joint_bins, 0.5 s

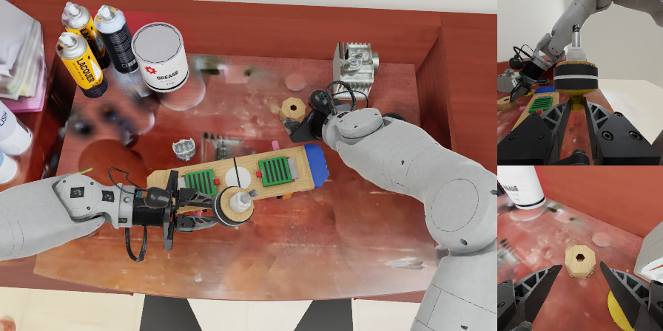R joints -160 71 112 -78 128 -3 7, 618 -101 44, 58 41 -71, 58 -82 0, 71. L joints 156 33 -115 -107 -81 -36 -38, 341 51 147, 5 -98 -21, -100 -6 1, 22. Camera 103 -12 972, 38 2 -93, 6 -100 0

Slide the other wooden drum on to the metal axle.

116 135 131 144 130 130 131 222 128 128 128 128 128 128 128 0
